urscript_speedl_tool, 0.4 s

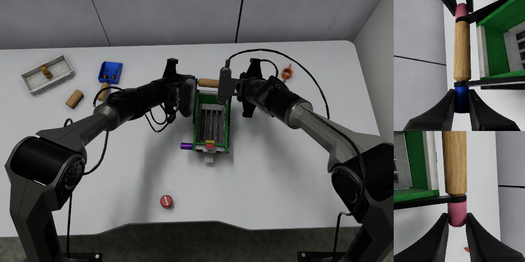R 115 737 452, -18 80 57, 12 -56 82, 19. L -26 734 465, 62 54 58, -9 78 -62, 17. Camera 853, -1 92 40, 100 1 0

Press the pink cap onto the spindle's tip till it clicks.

speedl(in_tool([0.020, 0.001, 0.003, -0.03, 0.00, -0.02]), a=5) # right
rq_move(255) # right
speedl(in_tool([0.000, 0.000, 0.000, 0.00, 0.00, 0.00]), a=5) # left
rq_move(255) # left
